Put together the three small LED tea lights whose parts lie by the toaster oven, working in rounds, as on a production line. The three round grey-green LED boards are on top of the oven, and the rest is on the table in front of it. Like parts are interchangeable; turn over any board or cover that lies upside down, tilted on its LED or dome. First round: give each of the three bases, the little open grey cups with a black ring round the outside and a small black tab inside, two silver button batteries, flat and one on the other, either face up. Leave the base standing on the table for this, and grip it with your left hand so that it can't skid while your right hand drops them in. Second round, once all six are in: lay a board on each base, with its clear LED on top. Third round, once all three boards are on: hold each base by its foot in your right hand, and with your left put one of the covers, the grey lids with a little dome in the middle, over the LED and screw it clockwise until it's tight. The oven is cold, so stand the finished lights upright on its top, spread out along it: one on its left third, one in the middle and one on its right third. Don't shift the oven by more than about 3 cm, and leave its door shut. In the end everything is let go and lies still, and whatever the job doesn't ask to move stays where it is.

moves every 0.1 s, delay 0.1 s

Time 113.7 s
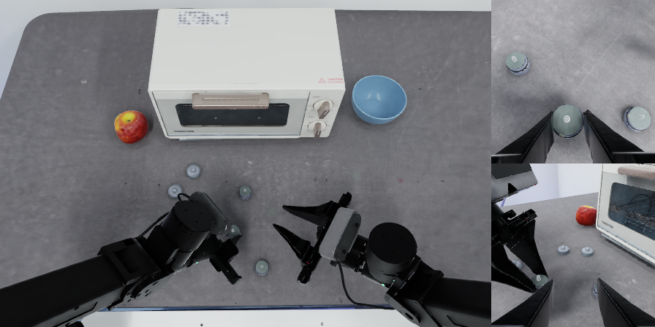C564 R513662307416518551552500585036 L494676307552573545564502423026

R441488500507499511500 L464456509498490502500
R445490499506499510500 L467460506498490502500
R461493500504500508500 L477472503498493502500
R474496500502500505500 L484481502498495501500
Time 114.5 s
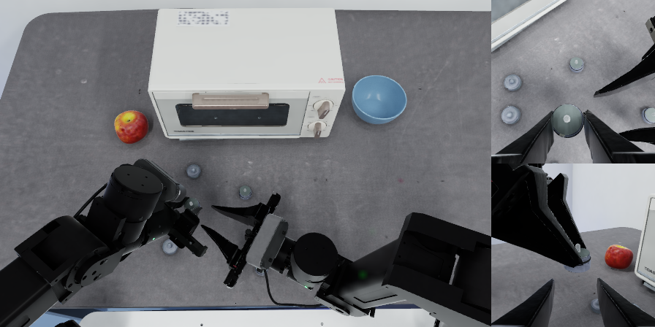C564 R485658306413500549549499587036 L478656311542575551577501436026

L500498500
R501502500 L501498500
L501498500
hold
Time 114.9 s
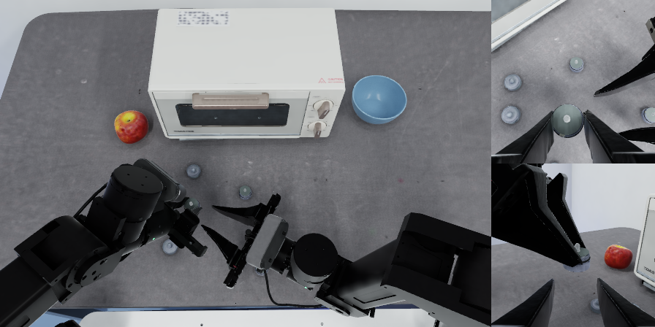C564 R485658306413500549549499587036 L478656311542575551577501436026

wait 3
R493500503
R486500507
R483501509
R485503508
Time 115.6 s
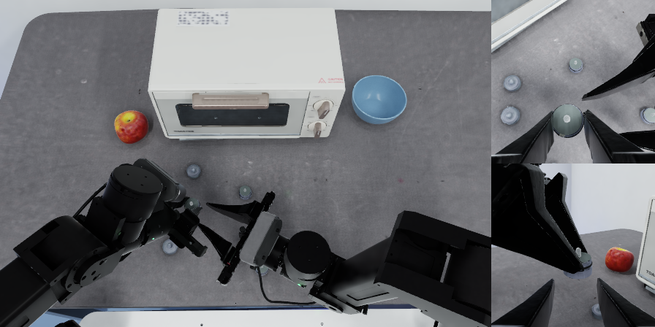C564 R482658308413499549549500587036 L479656311542575551576501435026

R488503507
R489502506
R494502503
R498503501
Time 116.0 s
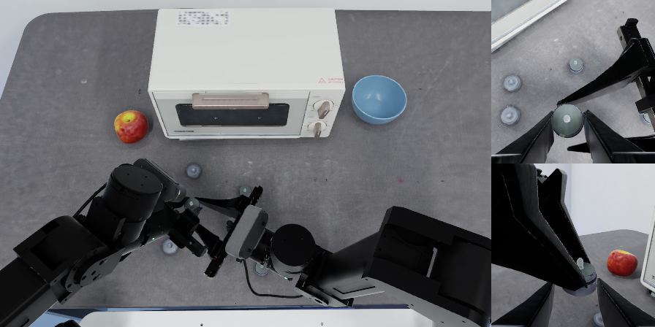C564 R477658310413500549549500587036 L479656311542575551576501435026

R499502500499500499464
R499502500499500499464
R499501500499500499475
R500501501500500499475
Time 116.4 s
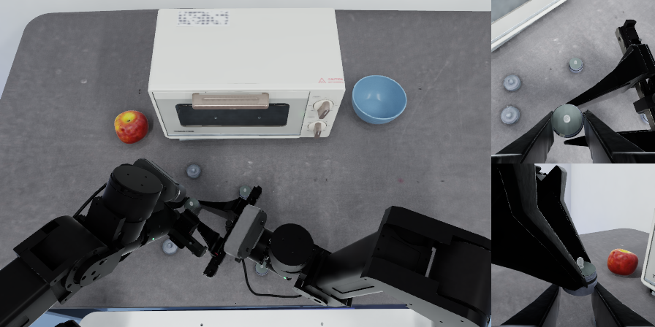C564 R477659310413501549549500587025 L479656311542575551576501436026

R500501500500500499475
hold
hold
hold
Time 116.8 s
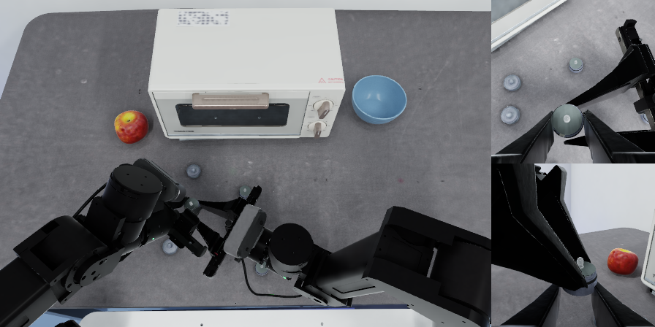C564 R477659310413501549549500587025 L478656311542575551576501436026

hold
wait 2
L500500500501500500514
L500500500501500500514
L500500500500500500509
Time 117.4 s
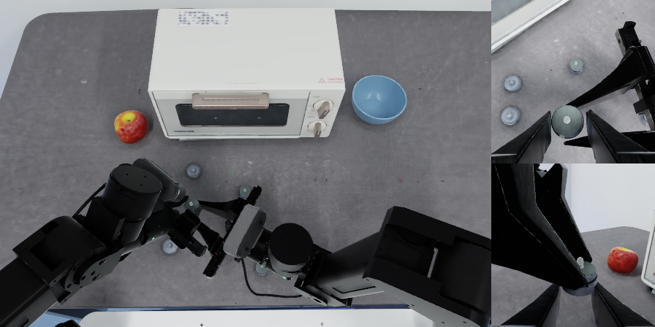C564 R477659310413502549549500587025 L479655312543574552577501436037

L499502499
R500498500 L499502499
L499502499
hold
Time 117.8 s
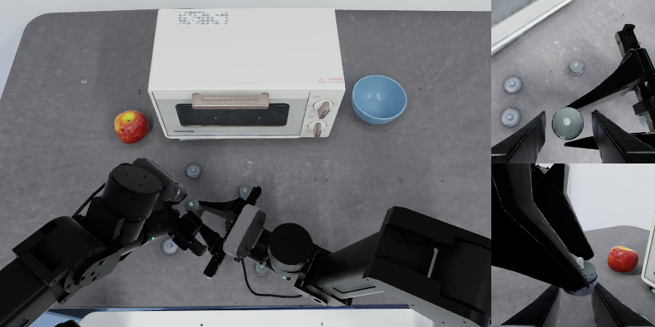C564 R477659310413502549549500587025 L479655312543574552577501436039

L493495493
L487490486
L481495489500502501500
L478503495500504501500
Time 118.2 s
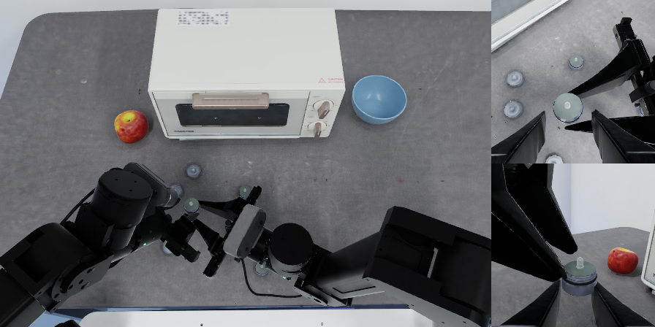C564 R477659310413501549549500587025 L475653309542574552577501436039

L477519507500506501494
L478531516500508500494
L481541528501511499491
L485544536502514499493
